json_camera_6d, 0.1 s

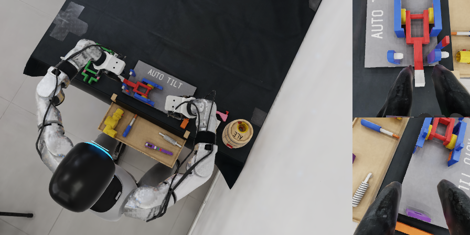R -12 -37 1165, -61 -5 79, 14 -99 4, 39. L -195 -148 1183, 51 42 75, -45 87 -18, 22. Camera 1220, 0 -19 -98
{"right": {"position": [-0.012, -0.037, 1.165], "rotation": [-0.783, -0.137, -0.606, 0.141, -0.989, 0.040], "gripper": 0.039}, "left": {"position": [-0.195, -0.148, 1.183], "rotation": [0.729, 0.249, -0.637, -0.452, 0.875, -0.175], "gripper": 0.022}}

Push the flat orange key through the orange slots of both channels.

{"right": {"position": [-0.010, -0.027, 1.165], "rotation": [-0.842, 0.001, -0.539, -0.004, -1.000, 0.005], "gripper": 0.038}, "left": {"position": [-0.194, -0.149, 1.180], "rotation": [0.724, 0.245, -0.645, -0.450, 0.876, -0.172], "gripper": 0.021}}
